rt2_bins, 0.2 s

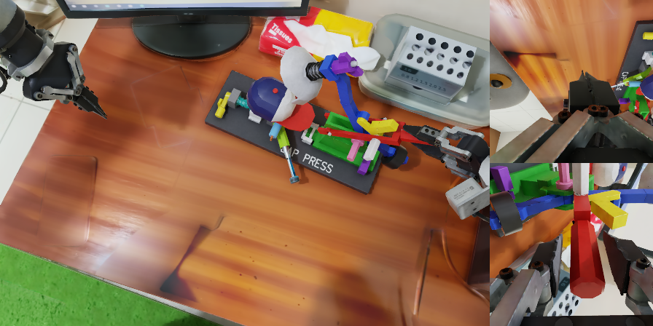R 569 -159 175, 35 77 -54, 8 55 83, 34. L 437 295 208, -8 -50 -86, 98 -18 2, 0. Camera 240 4 842, 29 10 -95, 32 -95 0

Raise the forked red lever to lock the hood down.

0 129 130 127 128 128 128 162 128 128 128 128 128 128 255
